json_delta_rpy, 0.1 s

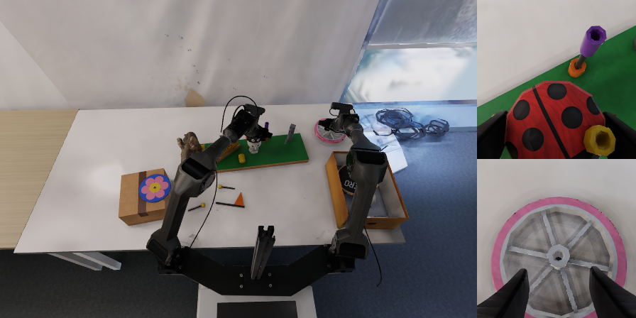R 556 -388 83, 56 -12 -82, -21 -98 0, 49. L 471 -14 145, 45 -19 -88, -38 -92 0, 74. Camera -196 46 966, 55 1 -84, 0 -100 -1

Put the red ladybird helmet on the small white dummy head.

{"right": {"grip": 0.51}, "left": {"position": {"x": 0.1, "y": -0.1, "z": -1.6}, "grip": 0.34}}
